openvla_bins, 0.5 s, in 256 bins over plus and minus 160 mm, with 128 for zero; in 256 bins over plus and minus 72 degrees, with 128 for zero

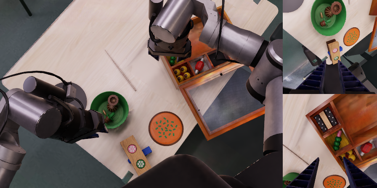R 83 -110 1087, 0 21 98, 100 7 -2, 58. L -111 106 954, 41 21 89, 86 -41 -30, 30. Camera 1105, 0 -27 -96

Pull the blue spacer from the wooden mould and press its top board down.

80 235 101 110 121 99 158 107 141 125 128 128 128 75
